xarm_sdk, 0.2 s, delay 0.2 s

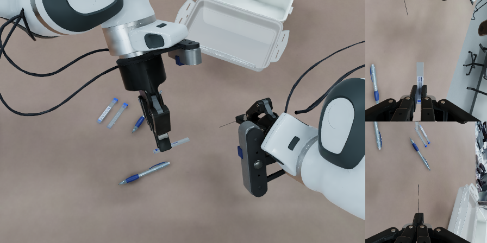R 323 -132 132, 63 40 -66, 67 15 73, 1. L 254 26 173, -66 -24 -71, -64 -30 70, 10. Camera 0 -3 799, 43 -1 -90, 0 -100 1
right.set_servo_cartesian([323.2, -132.4, 132.1, 132.0, -10.1, 113.4])
right.set_gripper_position(8)
left.set_servo_cartesian([254.1, 26.0, 172.8, 135.2, 2.4, -67.5])
left.set_gripper_position(96)

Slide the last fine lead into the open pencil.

right.set_servo_cartesian([341.5, -170.9, 147.1, 141.8, -1.7, 109.5])
right.set_gripper_position(3)
left.set_servo_cartesian([253.9, 25.7, 172.9, 135.2, 2.4, -67.6])
left.set_gripper_position(86)
